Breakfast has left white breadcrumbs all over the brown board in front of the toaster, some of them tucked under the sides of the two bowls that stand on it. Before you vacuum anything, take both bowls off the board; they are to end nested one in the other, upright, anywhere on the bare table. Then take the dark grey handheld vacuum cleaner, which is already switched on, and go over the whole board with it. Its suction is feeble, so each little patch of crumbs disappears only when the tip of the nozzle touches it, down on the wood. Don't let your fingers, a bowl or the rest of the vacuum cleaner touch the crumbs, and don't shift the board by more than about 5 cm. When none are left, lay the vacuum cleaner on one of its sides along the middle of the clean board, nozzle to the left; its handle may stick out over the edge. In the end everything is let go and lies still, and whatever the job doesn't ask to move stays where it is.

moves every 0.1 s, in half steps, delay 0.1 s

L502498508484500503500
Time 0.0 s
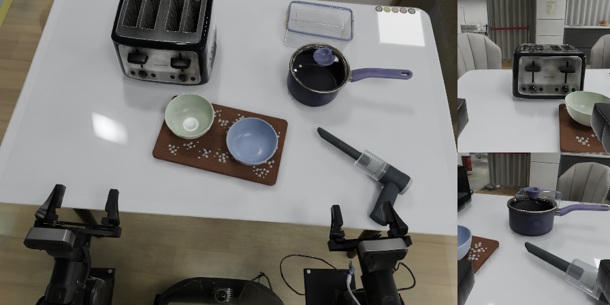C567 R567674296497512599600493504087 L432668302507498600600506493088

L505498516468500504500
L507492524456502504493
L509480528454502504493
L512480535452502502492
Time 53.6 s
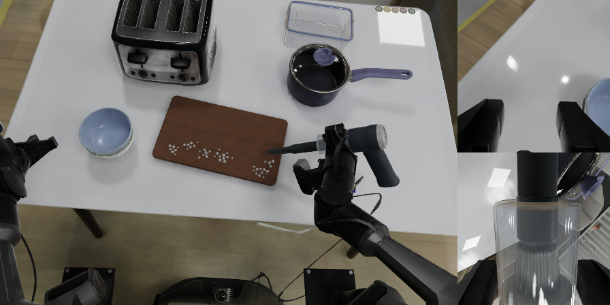C567 R567673330535548580456433560053 L393670327467567567591502542035

R520534493487512489490
R516532495488510491490
R510524498492506492490
R506514498494502496490
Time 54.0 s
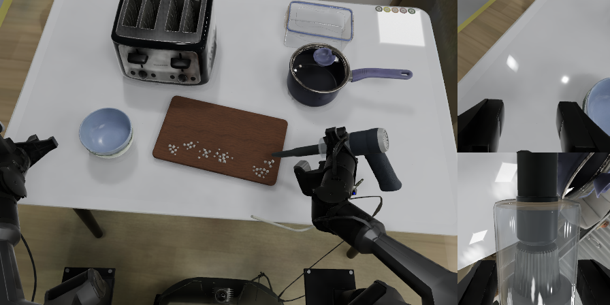C567 R569677329540551576456437564053 L393670327467567567591502542035

R504506500
hold
hold
hold
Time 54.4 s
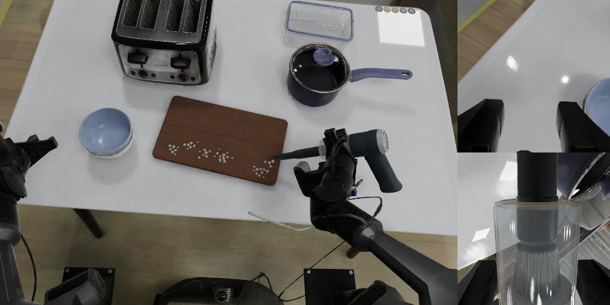C567 R569677329541551576456439565053 L393670327467567567591502542035

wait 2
R496502504502498496490
R492506508504494492490
R489508511505492488490
R489506511505490488490
R489504511506490490490
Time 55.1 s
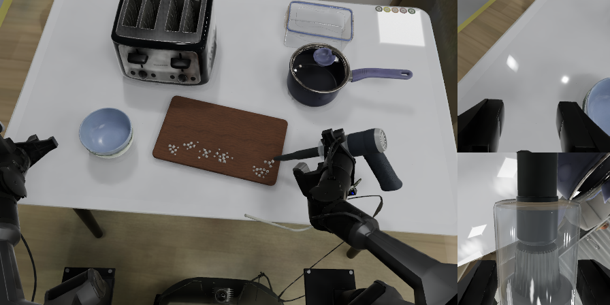C567 R569679330541549577451441564053 L393670327467567567591502542035

R490502510506492490490
R490500506506494494490
R494498502504496496490
R496494500
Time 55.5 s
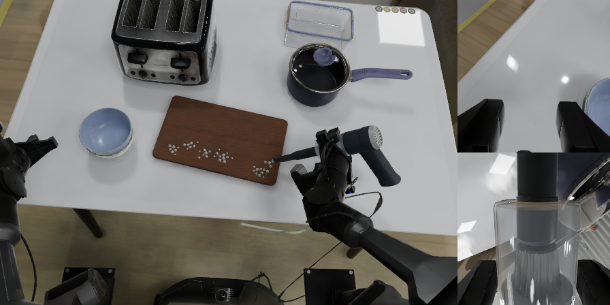C567 R568680332540546579446442561053 L393670327467567567591502542035

R498494500
R498494500
R498494500
R500496500
R502496500
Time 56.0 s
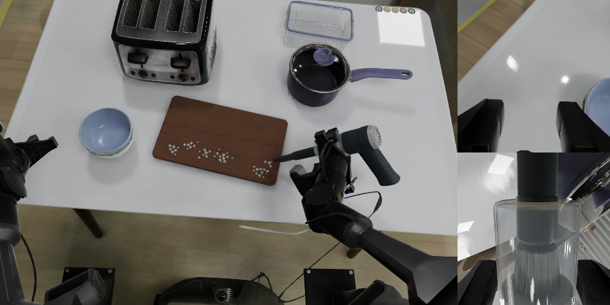C567 R567680332539546580445442560053 L393670327467567567591502542035

R504496500
R504498498
hold
hold
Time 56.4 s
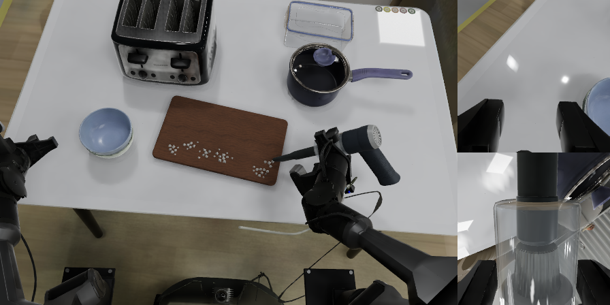C567 R568680332540545580445442560053 L393670327467567567591502542035

R498506498
R496514498504502500490
R496518498
R496518498
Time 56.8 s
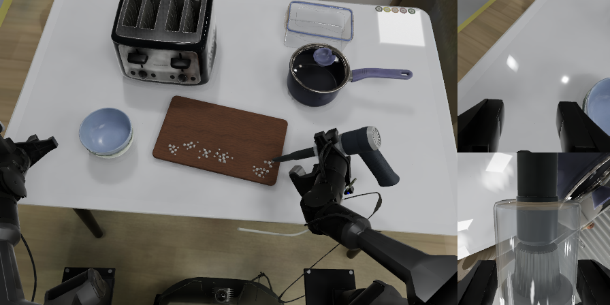C567 R567681331540544580446441560053 L393670327467567567591502542035

R498514498
R500512498
R498508502
R496504506
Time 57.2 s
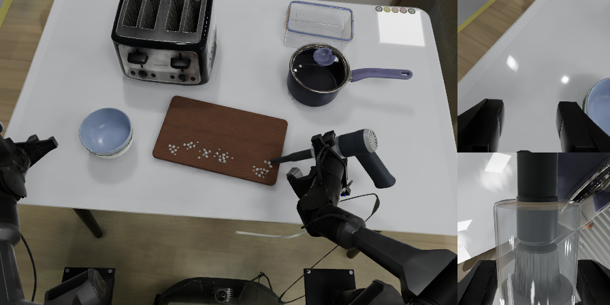C567 R566683331540544581445441559053 L393670327467567567591502542035

R490502490500500500490
R483500475500498502490
R474502467500496502490
R474504463500496502490
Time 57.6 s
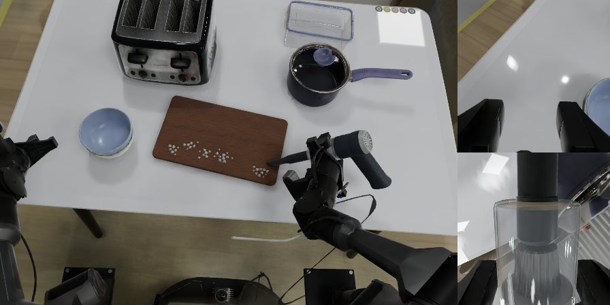C567 R563684329537544582444441558053 L393670327467567567591502542035

R467502486498496500490
R460500508498496498490
R451498524498496498490
R444496533500496500490
